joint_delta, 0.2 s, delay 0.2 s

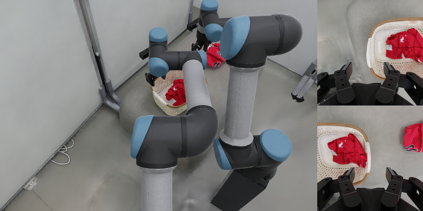R joints -230 -62 98 -127 -90 -35, 496 -638 664, 0 0 -100, -27 -96 0, 60. L joints -236 -36 51 -106 -90 -40, 575 -355 666, 0 1 -100, -27 -96 -1, 59. Camera 124 305 1677, 30 -45 -84, -83 -56 0

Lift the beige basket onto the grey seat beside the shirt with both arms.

done
